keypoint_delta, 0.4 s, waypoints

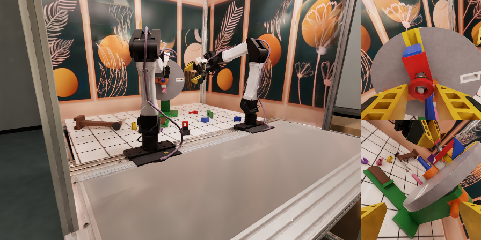R 58 50 1254, -92 28 -27, -39 -64 66, 92. L -105 22 1177, 2 -1 100, 97 24 -2, 31. Camera 328, 0 26 96, 100 0 0

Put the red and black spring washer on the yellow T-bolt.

R500500500502503497498497502 L499500512490498501510503500
